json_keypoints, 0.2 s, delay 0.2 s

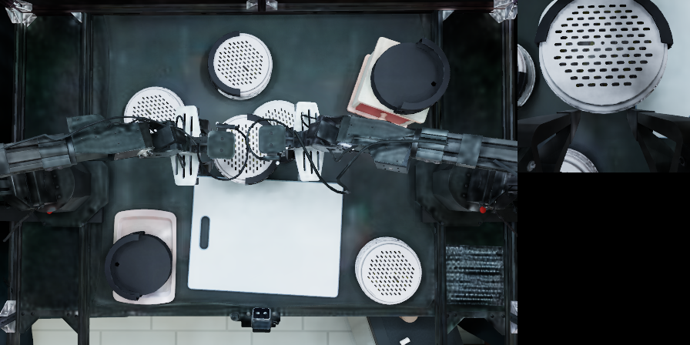R 82 -56 101, -1 40 -91, -100 -3 0, 4. L 75 110 105, 0 -40 -92, -100 1 -1, 50. Camera 2 -5 867, 3 1 -100, 0 -100 -1
{"right": {"points": [83.0, -104.7, 210.9, 93.9, -55.9, 101.1, 69.6, -56.7, 101.0]}, "left": {"points": [74.9, 157.9, 215.1, 40.0, 110.8, 104.6, 110.5, 109.9, 105.3]}}

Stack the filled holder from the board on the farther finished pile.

{"right": {"points": [146.3, -87.9, 215.8, 156.7, -36.1, 107.4, 133.0, -36.7, 107.4]}, "left": {"points": [142.1, 153.6, 222.5, 108.1, 101.4, 114.2, 177.9, 101.1, 114.9]}}
